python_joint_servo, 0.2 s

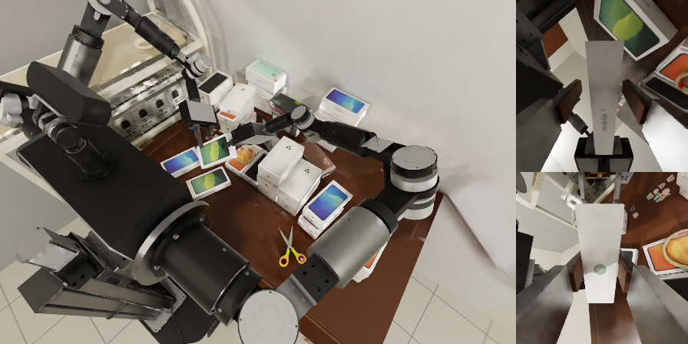R joints 3 77 151 85 -21 44 -37, 355 -9 217, -41 67 -62, 75 -14 -65, 29. L joints -41 97 -120 98 -54 62 -90, 331 91 172, -52 -73 -44, 75 -15 -64, 48. Camera -21 -430 918, 42 33 -85, 61 -79 0
right.servo_j([0.061, 1.347, 2.633, 1.491, -0.372, 0.762, -0.637])
right.gripper.move(0.029)
left.servo_j([-0.721, 1.697, -2.099, 1.706, -0.935, 1.081, -1.574])
left.gripper.move(0.048)

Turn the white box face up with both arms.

right.servo_j([0.070, 1.350, 2.622, 1.493, -0.361, 0.763, -0.647])
right.gripper.move(0.000)
left.servo_j([-0.739, 1.665, -2.060, 1.684, -0.901, 1.138, -1.596])
left.gripper.move(0.049)
